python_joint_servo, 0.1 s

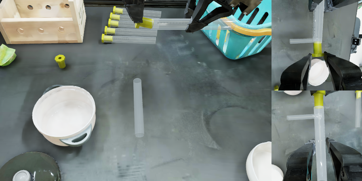R joints -17 -14 28 12 48 -23, 75 -98 187, -1 49 -87, 100 2 0, 19. L joints 23 17 -11 -32 75 16, 77 -4 196, -42 -33 -84, -87 -11 48, 21. Camera -266 1 426, 62 -2 -78, 0 -100 2
right.servo_j([-0.303, -0.239, 0.483, 0.210, 0.830, -0.406])
right.gripper.move(0.019)
left.servo_j([0.404, 0.298, -0.186, -0.563, 1.318, 0.287])
left.gripper.move(0.021)

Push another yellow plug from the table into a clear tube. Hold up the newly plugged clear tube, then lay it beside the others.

right.gripper.move(0.000)
left.servo_j([0.402, 0.306, -0.200, -0.566, 1.316, 0.284])
left.gripper.move(0.000)
